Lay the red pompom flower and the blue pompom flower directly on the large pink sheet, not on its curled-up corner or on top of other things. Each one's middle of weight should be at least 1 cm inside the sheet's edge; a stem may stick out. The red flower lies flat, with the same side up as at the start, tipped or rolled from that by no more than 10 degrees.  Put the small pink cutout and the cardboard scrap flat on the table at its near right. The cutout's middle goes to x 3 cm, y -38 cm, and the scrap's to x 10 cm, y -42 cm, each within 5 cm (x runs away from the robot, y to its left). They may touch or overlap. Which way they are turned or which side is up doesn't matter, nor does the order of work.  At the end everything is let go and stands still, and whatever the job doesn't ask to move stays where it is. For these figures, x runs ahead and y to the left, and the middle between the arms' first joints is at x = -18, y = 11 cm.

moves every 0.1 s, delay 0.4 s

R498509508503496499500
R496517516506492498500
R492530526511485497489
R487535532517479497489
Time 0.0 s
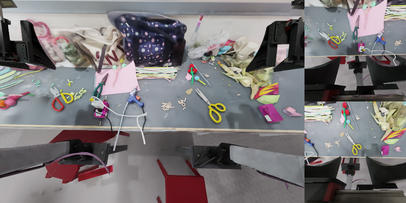C566 R587561309501587549600499501087 L407560311502588548600498499087

R481541535519474498486
R479546536518471499491
R477550536518469500487
R476551536517468501492
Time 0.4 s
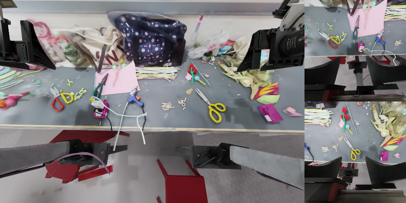C566 R588570318499583556600496507080 L407560311502588548600498499087

R477552535515469503489
R477557535513469505492
R481556528509473506491
R483551522507476507495
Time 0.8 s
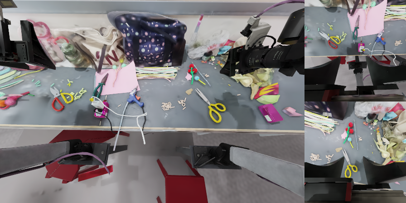C566 R584588333485568572595489531063 L407560311502588548600498499087

R486539515505481506495
R488533510503484506500
R491523505501489505500
R494516502500493504500
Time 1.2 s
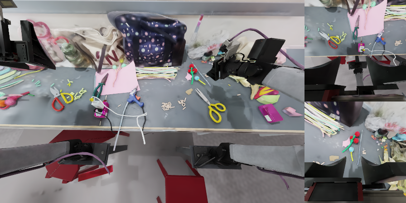C566 R579607347463556574583486553051 L407560311502588548600498499087

R497506501501496502500
R499500502502497501500
R500499501502498501500
hold
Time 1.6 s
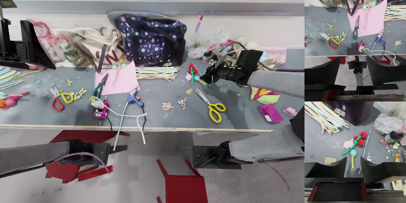C566 R576620350450553568576490564048 L407560311502588548600498499087

hold
hold
hold
hold
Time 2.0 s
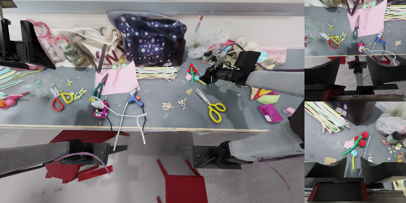C566 R575620350449553568575490565048 L407560311502588548600498499087

hold
hold
hold
R502513499497500501489
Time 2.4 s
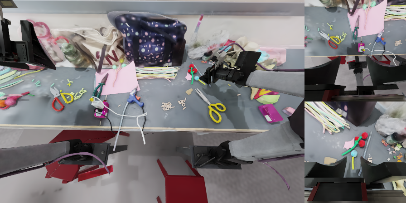C566 R575620350448552568575490565048 L407560311502588548600498499087

R504525498494501502489
R504533497491501502486
R504532497492501502492
R502522498494501501495
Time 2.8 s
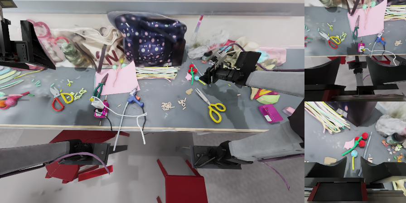C566 R575621350447552568575490566045 L407560311502588548600498499087

R501514499496500501500
R501505502
R501501503
R501501503
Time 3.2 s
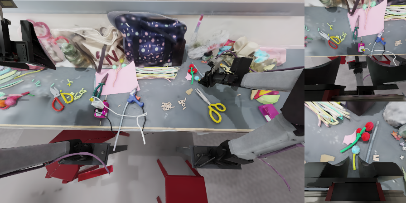C566 R576632348446557563575499566029 L407560311502588548600498499087

R501501503
R501502503
R501501503
R501501503499501499472
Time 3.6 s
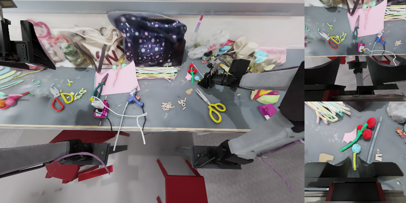C566 R576634348446557562575500566029 L407560311502588548600498499087

R501501502499501499472
R501501500499501499489
R500500500499501499494
R501488502503501498494
R502475504506501498494
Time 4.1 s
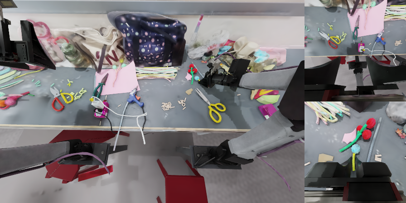C566 R576634348445557562575500566010 L407560311502588548600498499087

R502450506513501496494
R501425510520501494495
R479417508522498495495
R456427501519496497495
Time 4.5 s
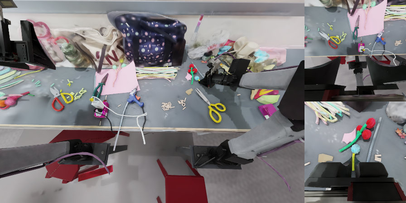C566 R576634348446557561575500566007 L407560311502588548600498499087

R431457493510493500495
R422479486503494502495
R422490485500495503495
R423490485500497503495
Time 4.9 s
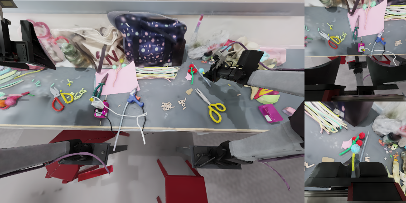C566 R573614352449548571574483565007 L407560311502588548600498499087

R424487487501497504495
R425487487500497504495
R426490487499498504495
R425490492500498503495
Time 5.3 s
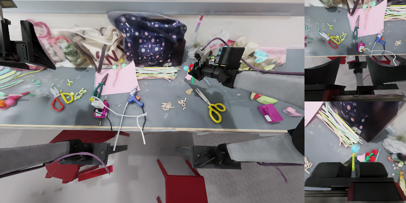C566 R545612348440548564566484573007 L407560311502588548600498499087

R423488496501498504495
R422485497501497504495
R422485497501497505495
R421485496501497505495
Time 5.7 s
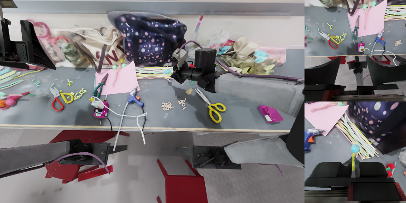C566 R522613343435549558561487578007 L407560311502588548600498499087

R422487494500497504495
R421487493499497504495
R420486493499496505495
R419485493500496505495
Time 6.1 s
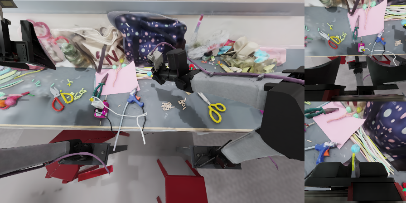C566 R495613340430549552554489583007 L407560311502588548600498499087

R420486492500496505495
R420487491500495505495
R427490491499496505495
R433493492499496504495
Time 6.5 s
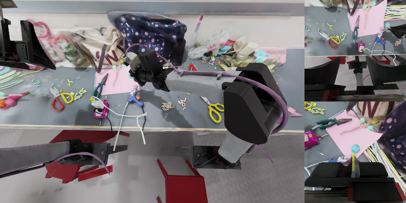C566 R468614337427550545549492587007 L407560311502588548600498499087

R448499493499497503495
R459504495499498502495
R475505496
R484503498500500502495
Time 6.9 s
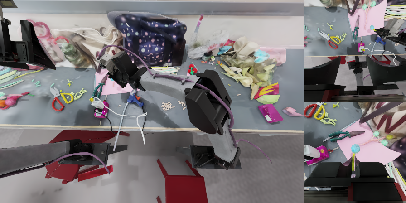C566 R443615334423551539543495590007 L407560311502588548600498499087

R490496498
R491488499501500503495
R492485498502500504495
R492484498502499504495
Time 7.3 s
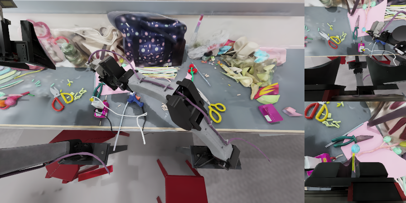C566 R432622332424554535540498592007 L407560311502588548600498499087

R492486498502499503495
R492486498502499503495
R493487498501499503495
R495493497
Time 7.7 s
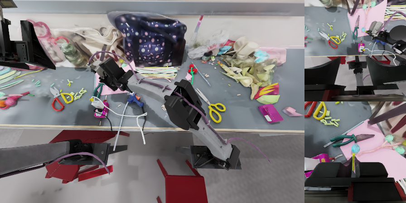C566 R432623333424555535541498591007 L407560311502588548600498499087

R497496498
R498496499
R499497500
hold
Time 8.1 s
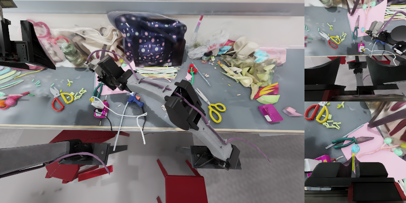C566 R431621333423553535540498591007 L407560311502588548600498499087

hold
hold
hold
hold
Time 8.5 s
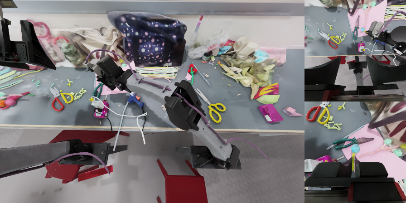C566 R430620332423553535540498591007 L407560311502588548600498499087

R500512497499504498495
R499523493498507497495
R499533491497509496495
R501543490496510494495
R506546493495508493495
R510543497495506493495
